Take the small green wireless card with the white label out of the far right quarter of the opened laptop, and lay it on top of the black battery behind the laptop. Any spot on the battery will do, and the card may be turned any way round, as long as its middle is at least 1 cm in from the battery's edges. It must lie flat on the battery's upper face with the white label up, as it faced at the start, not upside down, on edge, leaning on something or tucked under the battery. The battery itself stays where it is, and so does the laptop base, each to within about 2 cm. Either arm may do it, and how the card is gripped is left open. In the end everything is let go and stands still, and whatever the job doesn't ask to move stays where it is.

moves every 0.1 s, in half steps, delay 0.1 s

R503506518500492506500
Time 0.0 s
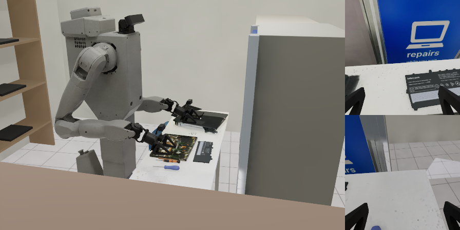C520 R499690625588535469467499406089e350679683 L540692738586537466464498407089e390679788

R505512541499482513495 L503496501
R510516560498472518489 L504494500
R511516564497468520491 L503496501
R513520563498466522491 L503496501
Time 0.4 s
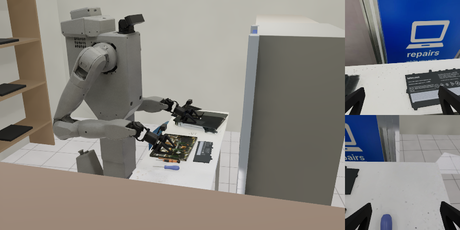C520 R500694635587547482482496402078e350680676 L540692738586537466464498407089e389679788

R512520562498466522494 L504496500
R512520562497468520491 L503496501
R510522562497468520494
R510528562498468522490
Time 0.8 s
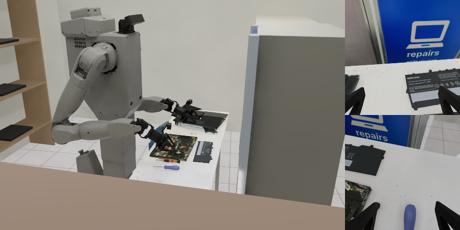C520 R502698647581558498502495400068e352680664 L540692738586537466464498407089e389679788

R510530556496468523493
R511528553495468521490
R511530553495468521494
R511534552497468520491
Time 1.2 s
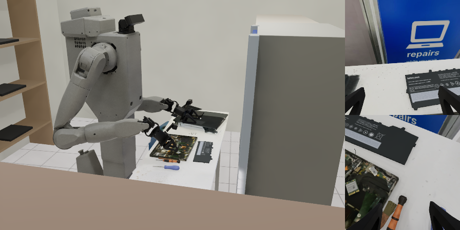C520 R504704660569571515525496403054e359681650 L540692738586537466464498407089e389679788

R510536550497466516494
R508520522497482514500
R506518517495486515500e536540653
R503524525496484518500e538546682
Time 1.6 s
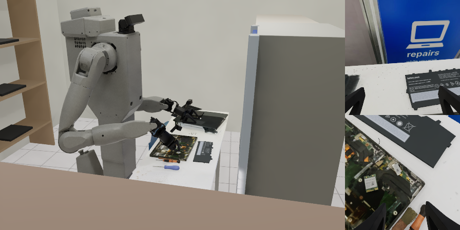C520 R507709665559577523543494410046e368683643 L540692738586537466464498407089e389679788

R497536556503480525500e545544673
R492536558505482524500e539532645
R495534544504484522500e538522601
R498528535502486516500e534514562
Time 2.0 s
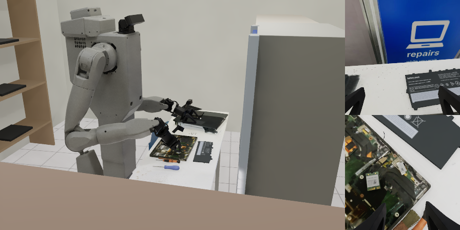C520 R506713671550582527550498414046e372686656 L540692738586537466464498407089e389679788

R503518531503490509500
R505508519501490504500
R501510508498492505500e515504518
R498514507498492507500e514504531
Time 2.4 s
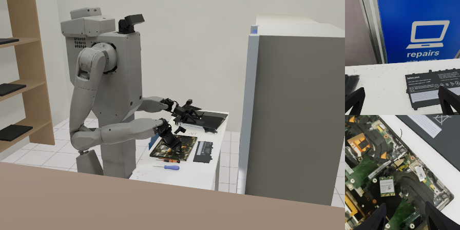C520 R506717676542585531556503417046e377688664 L540692738586537466464498407089e389679788

R501510519504492505500
R498508524504490505500
R499504509e507502519
Re502500523
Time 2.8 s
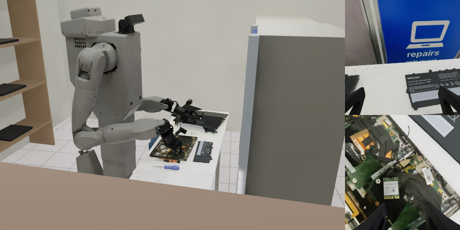C520 R506719678536587533560505420046e380689667 L540692738586537466464498407089e389679788

hold
R497502514
R495502508
R497502503
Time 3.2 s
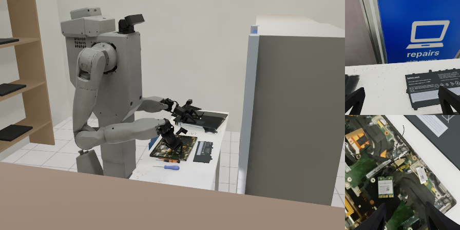C520 R508718678538587533559505420046e381689669 L540692738586537466464498407089e389679788

R496502501
hold
hold
hold
hold
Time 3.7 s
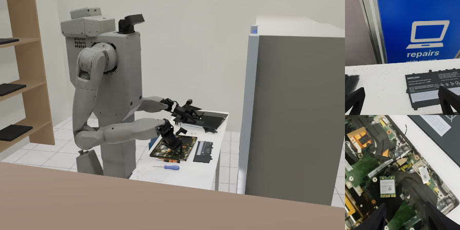C520 R507718678537587533560505420046e380689670 L540692738586537466464498407089e389679788

hold
R499496509
R496494518499496498500
R495494521e500500547
R495494517500496500500e503498559
R499494522
R498492524504496499500
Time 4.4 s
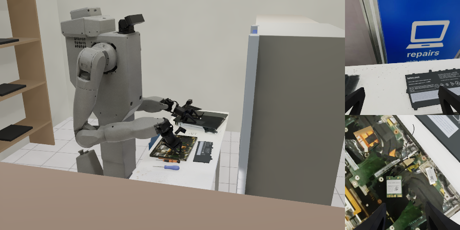C520 R506717683536586535562506422046e380689676 L540692738586537466464498407089e389679788

R498494511e503498537
R496496506498498501500e503496544
R500496506
R502494516
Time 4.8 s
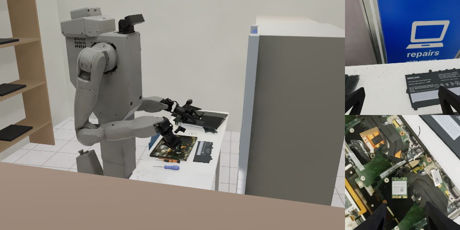C520 R505717684535587535563505423046e381688681 L540692738586537466464498407089e389679788

hold
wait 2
R504504500
R508508504
R508506504
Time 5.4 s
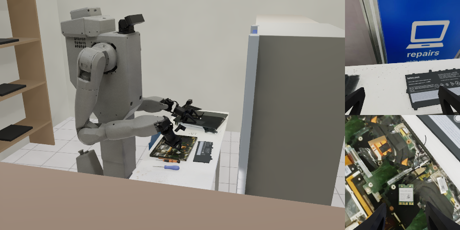C520 R506717685536587535563505423046e381688683 L540692738586537466464498407089e389679788

R508506504e508498522
R510508505e509498524
R509504507
R507506506502498499500
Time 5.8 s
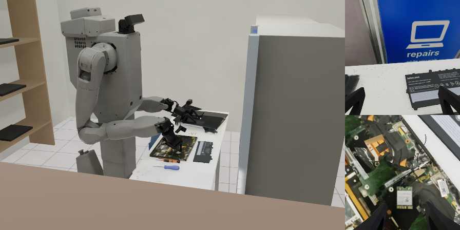C520 R507718686535587535564505423046e382688686 L540692738586537466464498407089e389679788

R508510504
R505510502
R504508500
R504510500
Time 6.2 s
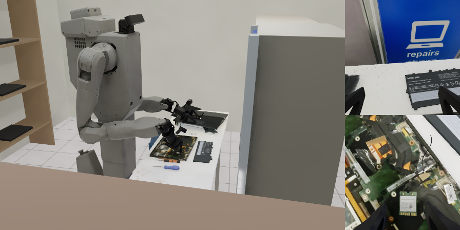C520 R507720687535587536565506424046e383688687 L540692738586537466464498407089e389679788

R504508500
R504508499
R504508499
R503510497
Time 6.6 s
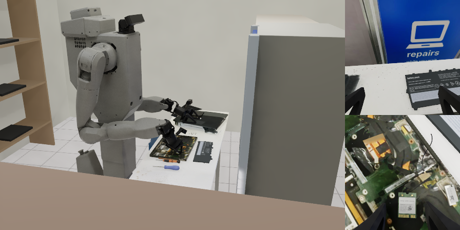C520 R507722687535587536565505424046e383688687 L540692738586537466464498407089e389679788

R504508499
R504508499
R500500500
hold
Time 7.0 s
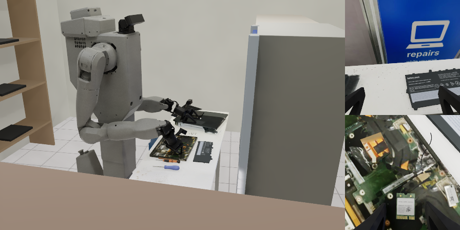C520 R508723686535586536565505424046e383688687 L540692738586537466464498407089e389679788

hold
hold
R500502500500500500463
R500502500500500500463
R501502497500500500477
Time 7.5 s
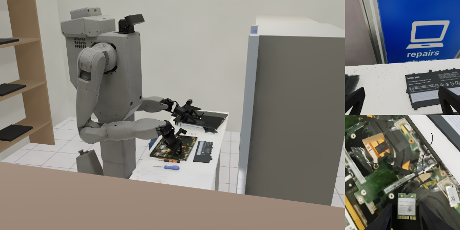C520 R508723687535586537565506424021e383688687 L540692738586537466464498407089e389679788

R501502497500500500489
R502502499500500500489
R502500499500500500489
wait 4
R509484497
R518464496
R541458491
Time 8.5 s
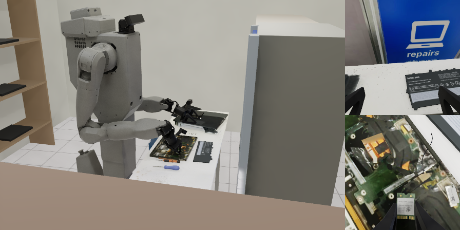C520 R508722686534586536565506424021e384688687 L540692738586537466464498407089e389679788

R567454486
R565462485
R565474485
R569484485
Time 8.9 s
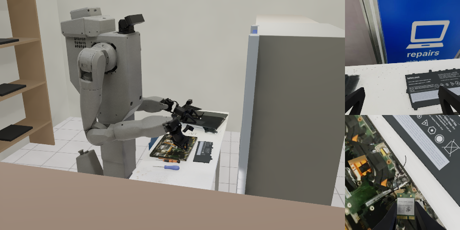C520 R519716683535586536565505424021e395689683 L540692738586537466464498407089e389679788

R562488490
R567490490500500500490
R570494487
R565498486
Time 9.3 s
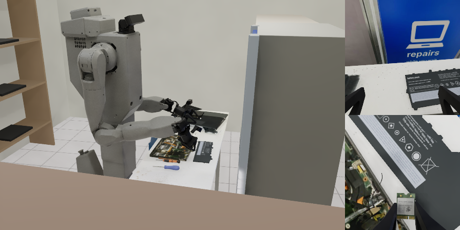C520 R532717681533587535565506424021e407689680 L540692738586537466464498407089e389679788

R552502489
R538510494
R530512500e524496489
R523508500e519498487
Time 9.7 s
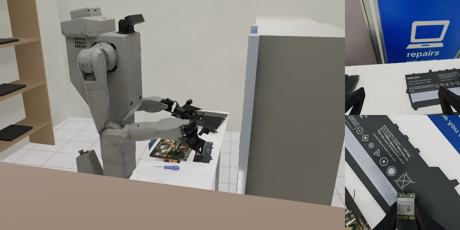C520 R540720678534587535564506423021e416687679 L540692738586537466464498407089e389679788

R518504497
R518498497
R517498500
R513498501
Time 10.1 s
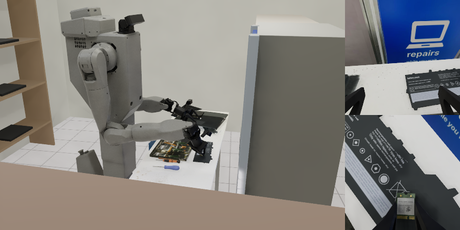C520 R543723678534587535564506424021e418687678 L540692738586537466464498407089e389679788

R509500501
R504504500
R503504501e498502488
Re496502489
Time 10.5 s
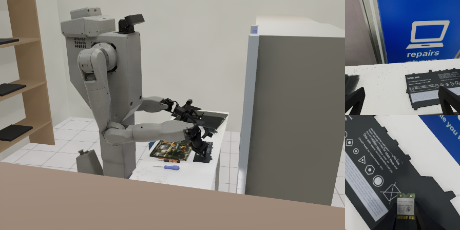C520 R544724678535587536564506424021e419687678 L540692738586537466464498407089e389679788

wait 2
R499496503
R498496501
hold
R498498501500500500516
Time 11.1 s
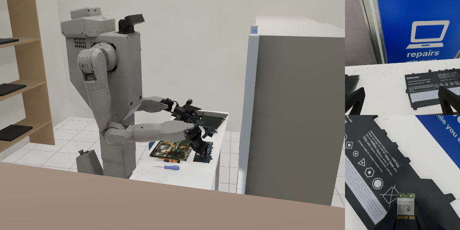C520 R544724678535587536565506424021e419687677 L540692738586537466464498407089e389679788

R500498500500500500516
R501498502500500500512
hold
hold
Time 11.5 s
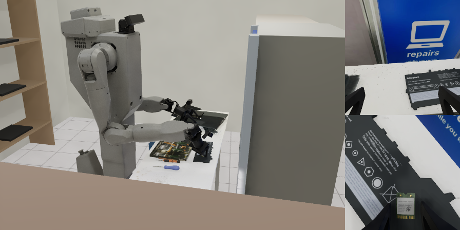C520 R544724678535587536564506424035e419687677 L540692738586537466464498407089e389679788

hold
R500482500
R497466499
R492442490499500498521
R486428480499502498521
R483428472497502499512
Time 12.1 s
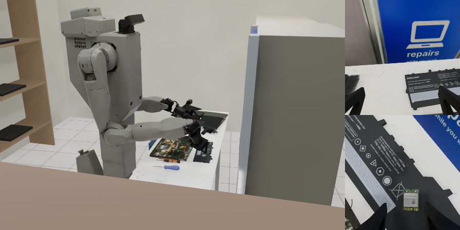C520 R542716678534586537564507424049e418687675 L540692738586537466464498407089e389679788

R481438473
R489466483
R498490490
hold
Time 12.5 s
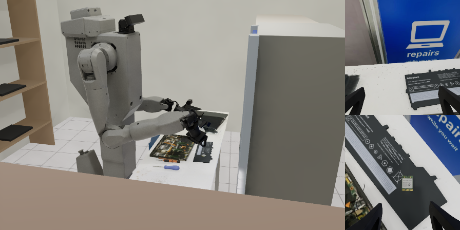C520 R539706674535587535564506423056e417688670 L540692738586537466464498407089e389679788

hold
hold
hold
hold
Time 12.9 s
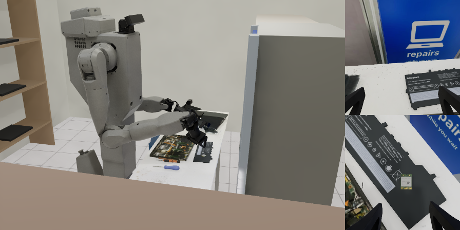C520 R539706674535587535564506423056e417688669 L540692738586537466464498407089e389679788

hold
hold
hold
hold
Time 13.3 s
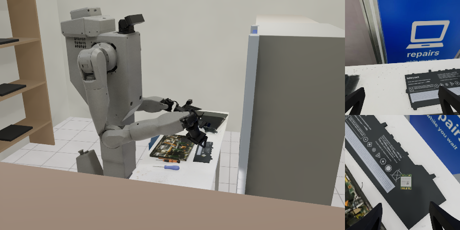C520 R539706673535587535564506423056e417688669 L540692738586537466464498407089e389679788

hold
hold
hold
hold
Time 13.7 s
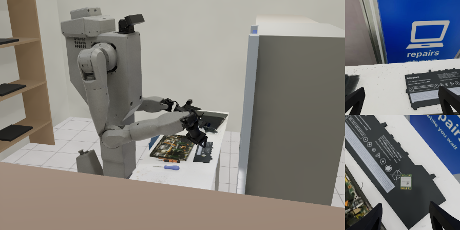C520 R539706673535587535564506423056e417688669 L540692738586537466464498407089e389679788

done
